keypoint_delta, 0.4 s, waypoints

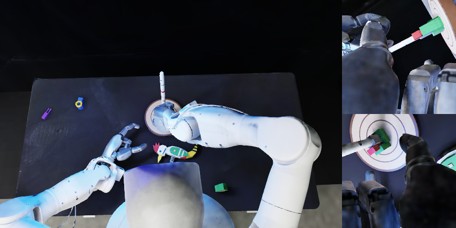R -14 1084 409, 17 80 57, 97 -3 -25, 58, tips -54 -61 203, -52 -131 203, -26 -75 100, -5 -78 94, 13 -85 83. L -128 1155 344, 91 26 31, -37 26 89, 78, tips -54 54 199, -55 144 199, -25 76 99, -4 79 94, 15 84 84. Camera 1231, -1 93 36, 100 1 0

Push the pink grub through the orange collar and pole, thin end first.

R657526459455534420469533468i500500500l500500500 L500500500498501504502499496t500501500i500500500
